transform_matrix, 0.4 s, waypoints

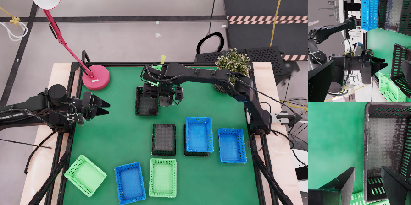R 130 4 90, 0 23 -97, 0 97 23, 30. L 15 213 230, -2 -96 -27, 1 27 -96, 77. Camera -310 -11 1049, 40 4 -92, 2 -100 -3
right matrix: -1.000 0.002 0.003 0.130 0.003 0.974 0.227 0.004 -0.002 0.227 -0.974 0.090; gripper: 0.030
left matrix: -1.000 0.007 -0.019 0.015 0.020 0.271 -0.962 0.213 -0.002 -0.962 -0.271 0.230; gripper: 0.077

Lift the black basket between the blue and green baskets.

right matrix: -1.000 0.004 0.003 0.130 0.004 0.973 0.229 0.017 -0.002 0.229 -0.973 0.042; gripper: 0.029
left matrix: -1.000 0.001 -0.014 0.015 0.014 0.274 -0.962 0.164 0.003 -0.962 -0.274 0.211; gripper: 0.078
